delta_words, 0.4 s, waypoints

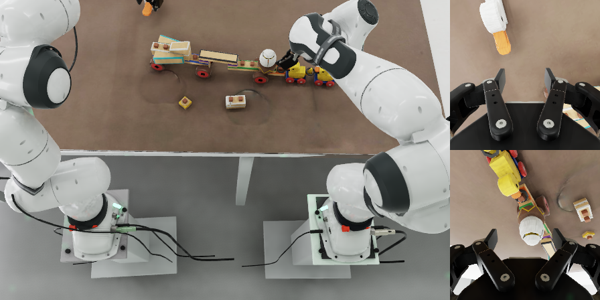R 184 1011 716, -41 87 27, -54 1 -84, 86. L -253 1005 905, 5 98 18, 89 4 -45, 58. Camera 1153, 0 93 36, 100 0 0

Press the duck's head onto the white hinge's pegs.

R right 24 up 16 away 5 tipnear 1 cw 1 tipright 1 open 1 L left 11 down 17 away 72 tipaway 2 ccw 10 tipright 3
